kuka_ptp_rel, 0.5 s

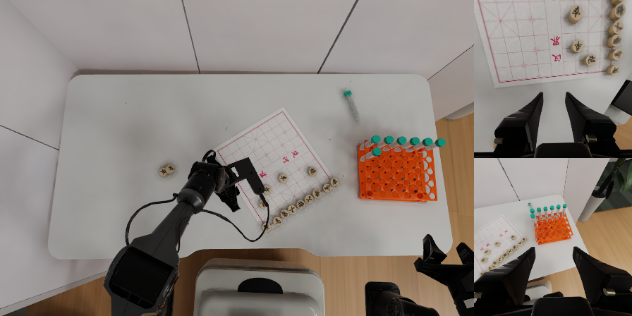R joints -19 24 -34 2 56 -2, 164 -351 272, 72 -17 -67, -24 -97 -2, 67. L joints -23 115 -67 -18 43 53, 321 112 63, 2 -20 -98, -90 -44 7, 39. Camera 210 92 938, 22 0 -98, -1 -100 0

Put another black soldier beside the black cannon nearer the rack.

R: GRIP(67.8)
L: PTP_REL {A1 9.84, A2 -0.75, A3 6.01, A4 -9.37, A5 -3.40, A6 21.12}
L: GRIP(39.5)
